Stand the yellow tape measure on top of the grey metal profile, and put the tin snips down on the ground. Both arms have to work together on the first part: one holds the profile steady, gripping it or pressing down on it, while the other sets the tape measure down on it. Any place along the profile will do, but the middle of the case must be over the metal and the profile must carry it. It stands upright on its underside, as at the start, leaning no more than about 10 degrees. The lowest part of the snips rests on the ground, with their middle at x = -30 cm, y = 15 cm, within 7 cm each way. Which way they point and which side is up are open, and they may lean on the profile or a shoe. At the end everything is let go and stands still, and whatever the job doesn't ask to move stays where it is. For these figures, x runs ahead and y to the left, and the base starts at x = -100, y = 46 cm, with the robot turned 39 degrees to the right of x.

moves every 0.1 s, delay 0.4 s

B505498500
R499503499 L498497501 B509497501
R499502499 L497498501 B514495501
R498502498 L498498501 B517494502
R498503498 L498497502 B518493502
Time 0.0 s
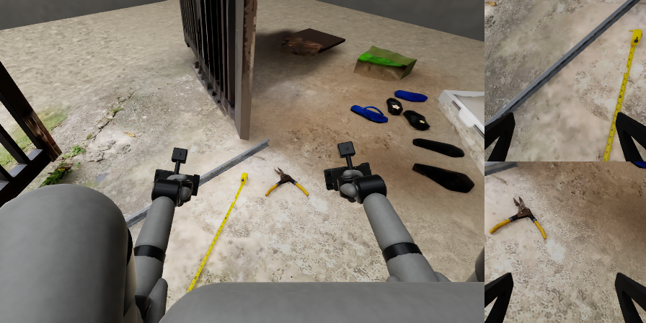C546 R585655386514564576597476502089e576604269 L446661383487568572598521498089e457605268

R499503499 L497497502 B518493502
R499503499 L497497501 B518493502
R499503499 L497498501 B518493502
R499502499 L498497502 B518493501
R498502498 L498497502 B518493501
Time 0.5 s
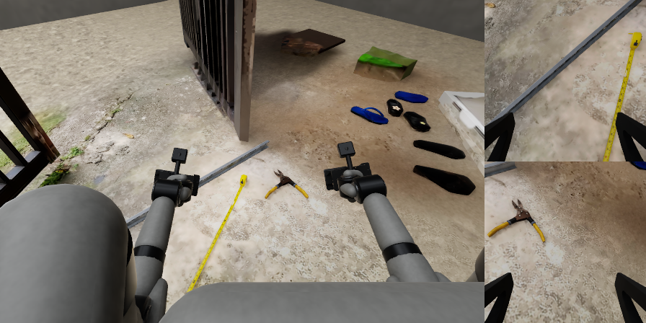C546 R585655386514564576597476502089e575604268 L446661383487568572598521498089e457605267

R498503498 L497497501 B518493502
R499503499 L497497501 B518493502
R499503499 L498497502 B518493502
R499502499 L498498501 B518493502
R498502498 L497497502 B518493502
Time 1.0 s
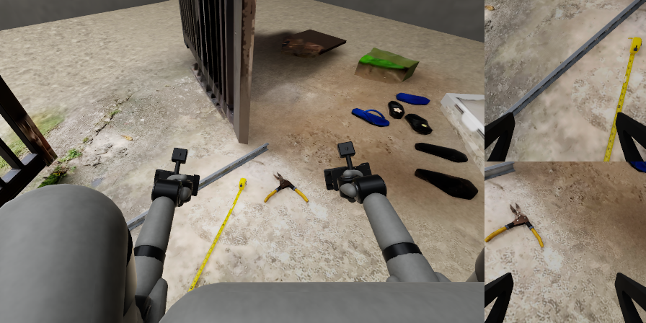C546 R585655386514564576597476502089e575604268 L446661383487568572598521498089e457605267

R498503498 L497497502 B518493502
R499503499 L498497501 B518493502
R499502499 L498498501 B518493502
R499502499 L497497502 B519493502
R499503499 L497497501 B519493502
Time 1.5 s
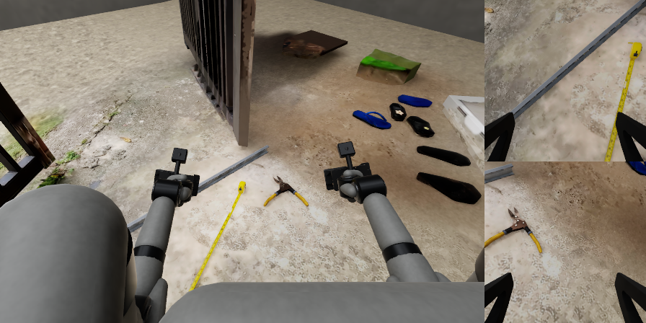C546 R585655386514564576597476502089e575604268 L446661383487568572598521498089e457605267

R499503499 L498497502 B519493502
R498503498 L498498502 B518492502
R498503498 L498497502 B518492502
R499503499 L497498501 B518493502
R499502499 L497497501 B518493502
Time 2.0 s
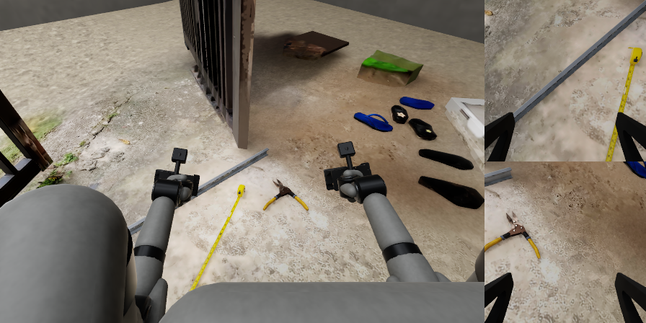C546 R585655386514564576597476502089e575604268 L446661383487569572598521498089e457605267

R498502499 L497497502 B518493501
R499503499 L498497502 B518493502
R499503498 L498497501 B518493502
R498502498 L497497501 B518493502
R499502499 L497497502 B518493502
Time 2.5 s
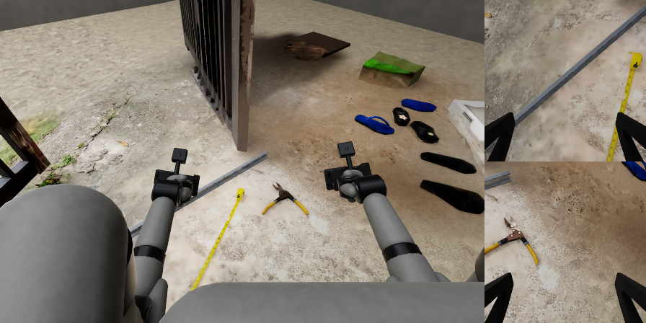C546 R585655386514564576597476502089e575604268 L446661383487569572598521498089e457605267

R499503499 L498498501 B518493502
R499503499 L498497502 B518493502
R499503498 L497497502 B518493502
R499502499 L497496502 B518493502
R499503499 L498497501 B518493502
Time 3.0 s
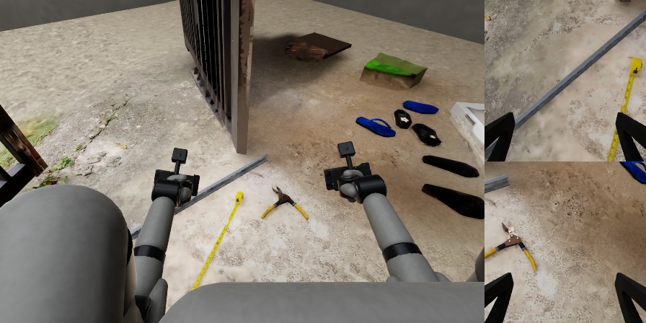C546 R585655386514564576597476502089e575604268 L446661383487569572598521498089e457605267

R498503498 L498497502 B518493501
R498502498 L497497502 B518493502
R499502499 L497497502 B518493502
R499503499 L498497501 B518493502
R499503499 L498497501 B518493502
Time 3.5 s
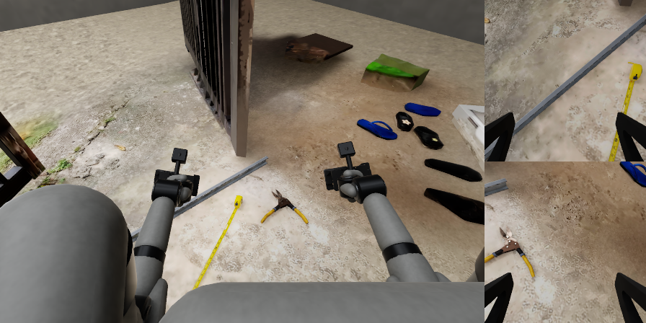C546 R585655386514564576597476502089e575604268 L446661383487569572598521498089e457605267

R499503499 L497497502 B518493502
R498502499 L497498501 B518493502
R498502498 L498497502 B518493502
R499503498 L498497502 B518493502
R499503499 L498497502 B518493502
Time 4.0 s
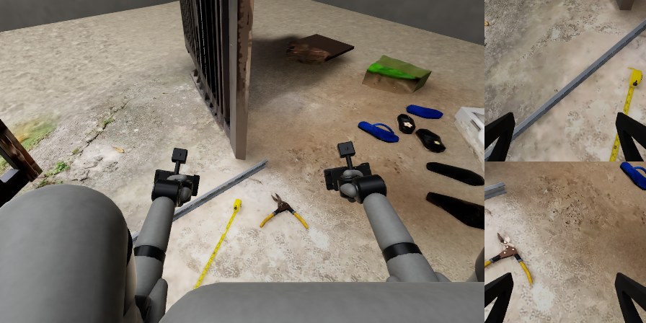C546 R585655386514564576597476502089e575604268 L446661383487569572598521498089e457605267

R499502499 L497497501 B518493501
R499502499 L497497501 B518493502
R499503498 L498497501 B518493502
R498503498 L498498501 B518493502
R499503499 L498498501 B518492502
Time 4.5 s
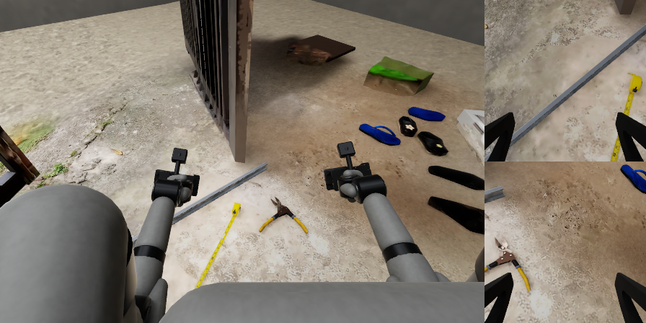C546 R585655386514564576597476502089e575604268 L446661383487569572598521498089e457605267

R499503499 L498498501 B518492502
R499502499 L498498501 B518493502
R499502499 L498498501 B519493502
R499503498 L499498501 B519493502
R498503498 B519493502
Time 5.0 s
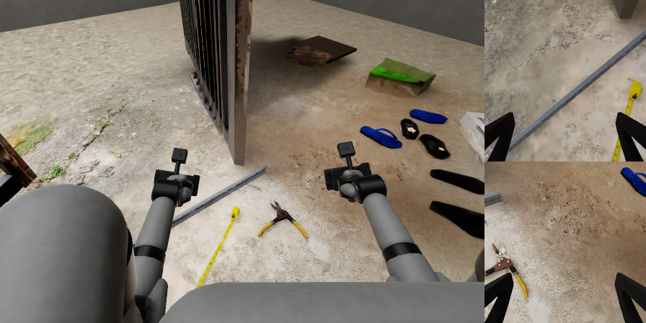C546 R585655386514564576597476502089e575604268 L446661383487569572598521498089e457605267

R499503498 B518493502
R499502499 B518493501
R499503499 B518493502
R499503499 B518493502
R499503499 B518493502
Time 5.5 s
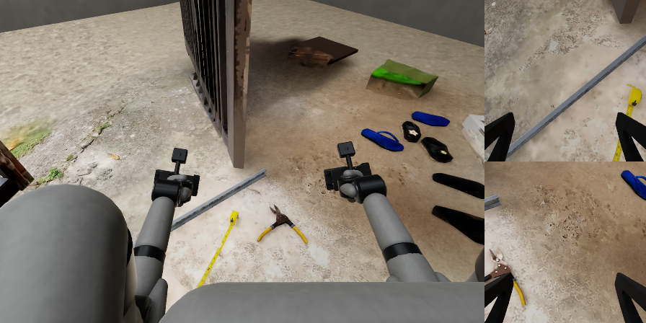C546 R585655386514564576597476502089e575604268 L446661383487569572598521498089e457605267

R498502499 B518493502
R498502498 B518493502
R499503498 B518493502
R499503498 B518493502
R499503499 B518492502
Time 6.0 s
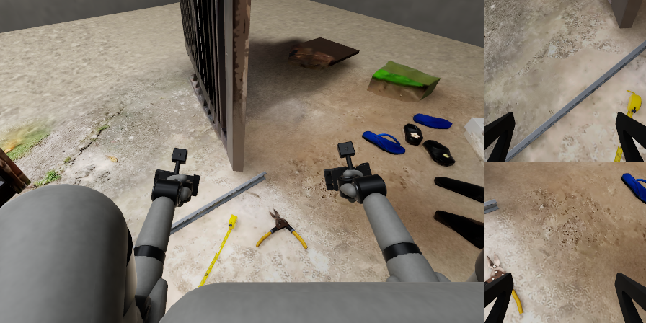C546 R585655386514564576597476502089e575604268 L446661383487569572598521498089e457605267

R499503499 B518492502
R499503499 B518493502
R499502499 B518493502
R498502499 B518493502
R498503498 B518493502
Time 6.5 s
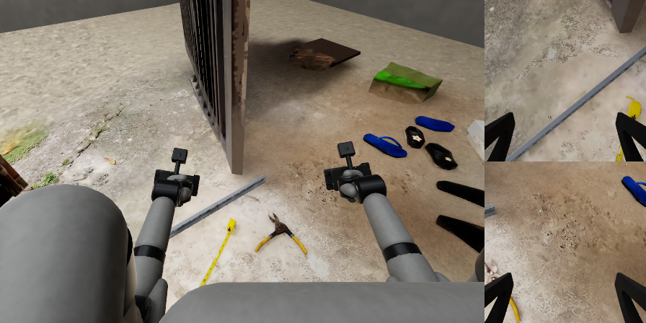C546 R585655386514564576597476502089e575604268 L446661383487569572598521498089e457605267

R499503498 B518493502
R499503499 B518493502
R499502499 B518493501
R498502499 B518493502
R499503498 B518493502
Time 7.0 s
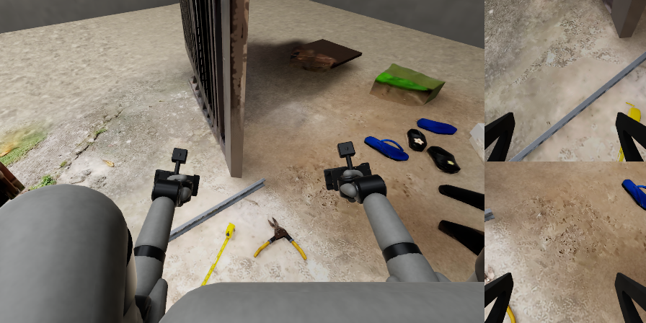C546 R585655386514564576597476502089e575604268 L446661383487569572598521498089e457605267

R499503498 B518493502
R499503499 B518493502
R499503499 B518493502
R499502499 B518493502
R498502498 B518493502
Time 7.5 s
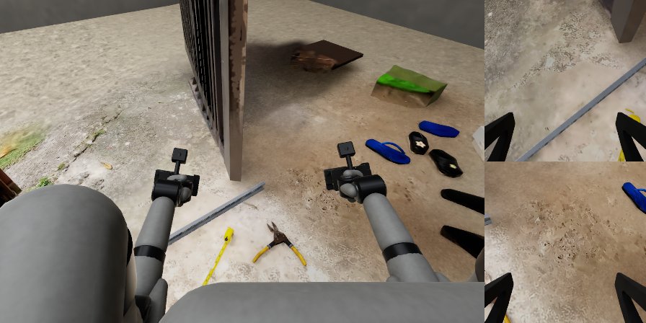C546 R585655386514564576597476502089e575604268 L446661383487569572598521498089e457605267

R498503498 B518492502
R499503498 B518492502
R499503499 B514494501
R499503499 B509496500
R499503499 B505498500
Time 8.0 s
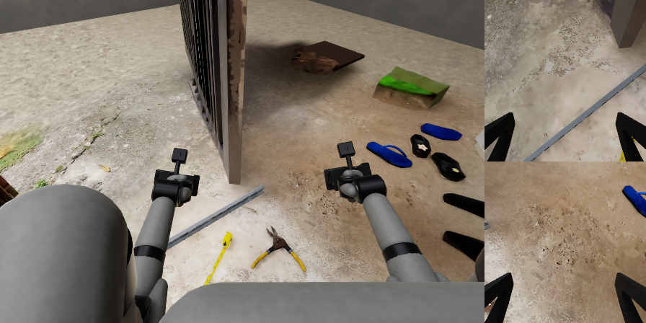C546 R585655386514564576597476502089e575604267 L446661383487569572598521498089e457605267

R499502499
R499502499
R499503498
R498510498e500507499 L500507500e500507500
R498517498e500514500 L500514500e500514500
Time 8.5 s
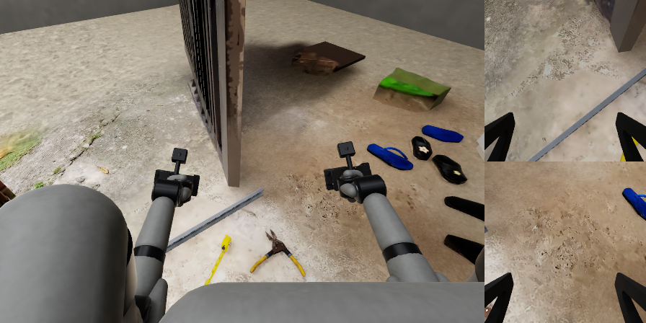C546 R585655386514564576597476502089e575605268 L446661383487569572598521498089e457606267

R499522499e500520500 L500519500e500519500
R499524499e500521500 L500521500e500521500
R499524499e500522500 L500522500e500522500
R499525498e500522499 L500522500e500522500
R499525498e500522500 L500522500e500522500
R499525499e500522500 L500521500e500522500
R499524499e500522500 L500521500e500522500
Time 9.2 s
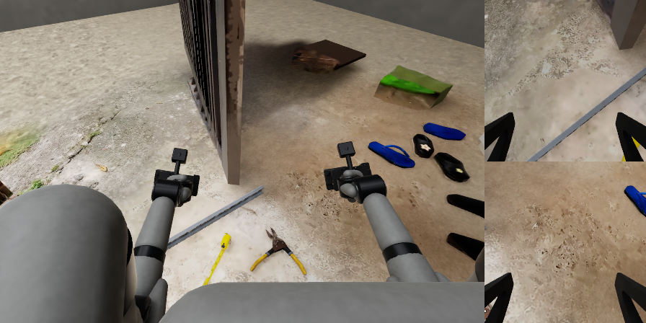C546 R585655386514564576597476502089e575604268 L446661383487569572598521498089e457605267

R499524499e500522500 L500521501e500522500
R499525498e500522500 L500521501e500521500
R499525498e500522500 L500522500e500521500
R499525499e500522500 L500522500e500522500
R499524499e500522500 L500521500e500522500
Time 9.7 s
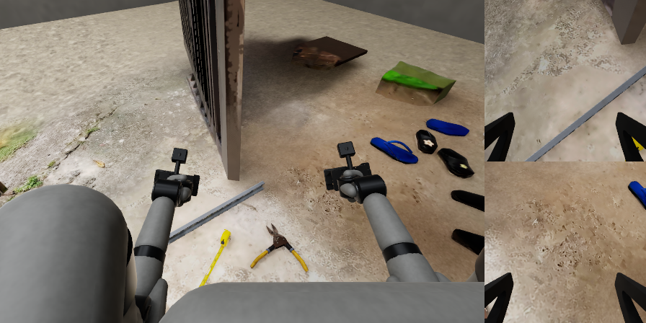C546 R585655386514564576597476502089e575604268 L446661383487569572598521498089e457605267

R499524499e500522500 L500521500e500522500
R498525498e500522500 L500522500e500521500
R498525498e500522500 L500522500e500522500
R499525499e500522500 L500522500e500522500
R499525499e500522500 L500522500e500522500
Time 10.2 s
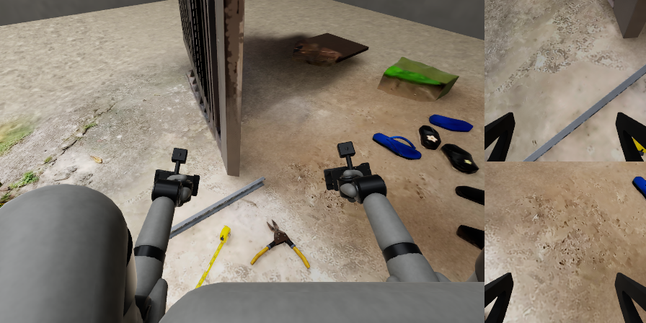C546 R585655386514564576597476502089e575604268 L446661383487569572598521498089e457605267

R499524499e500522500 L500522500e500522500
R499524498e500522499 L500522500e500521500
R499525498e500522499 L499521500e500521500
R499525498e500522500 L500521500e500522500
R499524499e500522500 L500522500e500522500
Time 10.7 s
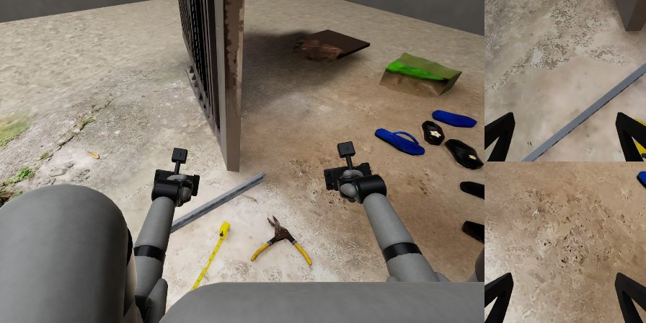C546 R585655386514564576597476502089e575604268 L446661383487569572598521498089e457605267

R499525499e500522500 L500522500e500522500
R499525499e500522500 L500521500e500522500
R499524499e500522500 L500522500e500522500
R498524499e500522500 L500521501e500521500
R498525498e500522500 L500521500e500521500
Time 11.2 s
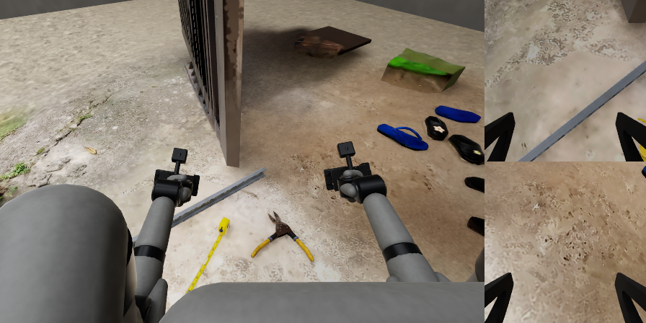C546 R585655386514564576597476502089e575604268 L446661383487569572598521498089e457605267

R499525498e500522499 L500522500e500522500
R499525499e500522500 L500522500e500522500
R499524499e500522500 L500522500e500522500
R499524498e500522499 L500522500e500522500
R499525498e500522499 L500522500e500522500
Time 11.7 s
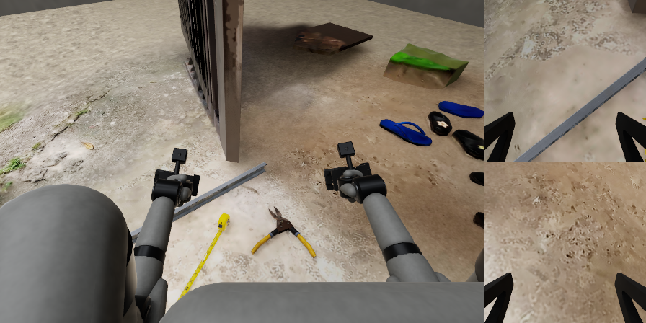C546 R585655386514564576597476502089e575604268 L446661383487569572598521498089e457605267

R499525499e500522500 L500521500e500522500
R499524499e500522500 L500522500e500522500
R499524499e500522500 L500522500e500521500
R498525499e500522500 L499522500e500521500
R498525499e500522500 L500522500e500522500
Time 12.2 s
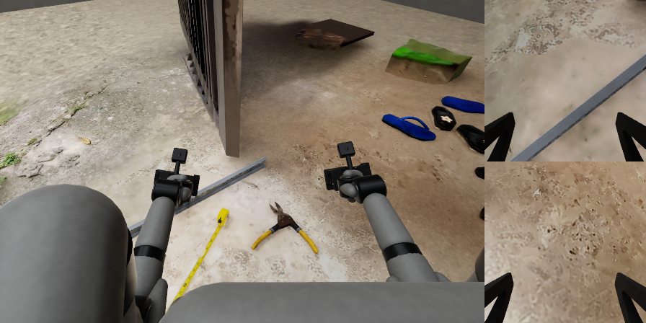C546 R585655386514564576597476502089e575604268 L446661383487569572598521498089e457605267

R499524498e500522499 L500521500e500522500
R499519498e500516499 L500516500e500516500
R499513498e500510500 L500510500e500509500
R499508499e500506500 L500505500e499506500
R498506499e500505500 L499504500e499505500
